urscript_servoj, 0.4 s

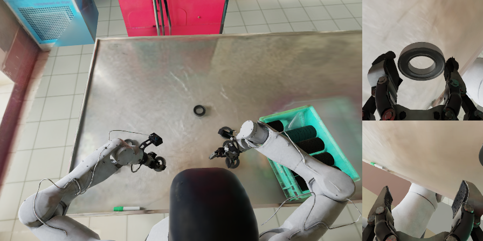R joints 16 -35 -18 -96 53 36 64, 370 -153 98, -20 54 -82, -19 -84 -51, 101. L joints -2 -30 5 -107 -17 -5 -56, 379 138 90, 2 -54 -84, -67 -63 39, 74. Camera 72 38 1096, 47 -2 -88, -6 -100 -1
servoj([0.2767, -0.6053, -0.3212, -1.6796, 0.9196, 0.6280, 1.1256]) # right
rq_move(40) # right
servoj([-0.0352, -0.5166, 0.0901, -1.8757, -0.2985, -0.0848, -0.9724]) # left
rq_move(99) # left

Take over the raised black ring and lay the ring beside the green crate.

servoj([0.1462, -0.5806, -0.2100, -1.6248, 1.2586, 0.5862, 1.0712]) # right
rq_move(38) # right
servoj([0.0538, -0.5141, 0.0258, -1.8452, -0.4429, -0.2740, -0.7588]) # left
rq_move(128) # left
